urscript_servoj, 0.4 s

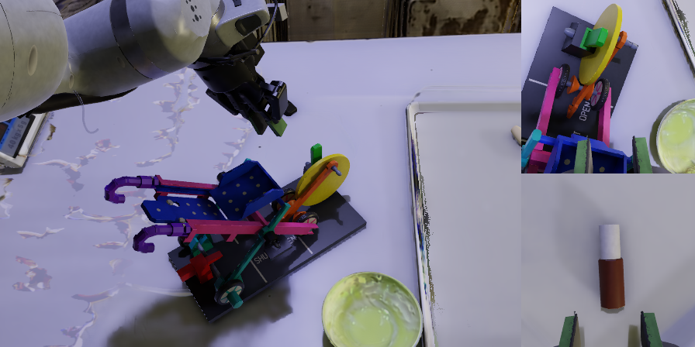R joints -57 -1 25 -159 38 156 -115, 329 -495 73, 17 19 -97, 75 -66 0, 43. L joints -2 2 -12 -122 -27 128 29, 545 103 269, 4 -38 -92, -44 -84 32, 30. Camera -8 13 846, 62 13 -78, 9 -99 -9
servoj([-1.0002, -0.0222, 0.4288, -2.7786, 0.6620, 2.7189, -2.0138]) # right
rq_move(130) # right
servoj([-0.0346, 0.0378, -0.2008, -2.1274, -0.4697, 2.2402, 0.5093]) # left
rq_move(169) # left

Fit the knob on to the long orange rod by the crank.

servoj([-1.0003, -0.0127, 0.4255, -2.7689, 0.6619, 2.7179, -2.0125]) # right
rq_move(129) # right
rq_move(171) # left
